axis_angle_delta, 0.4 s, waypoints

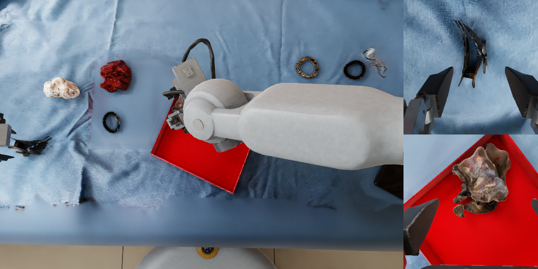R 499 33 111, 27 16 -95, 50 -86 0, 95. L 409 477 94, 1 -10 -99, -100 -3 0, 60. Camera 293 -7 856, 19 2 -98, 1 -100 -2

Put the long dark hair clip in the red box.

right position: 0.0 0.0 0.0; rotation: 0.23 -0.84 0.48 0.1; gripper: 9.6
left position: 0.4 -0.5 -6.3; rotation: 0.10 0.50 -0.86 0.2; gripper: 5.9
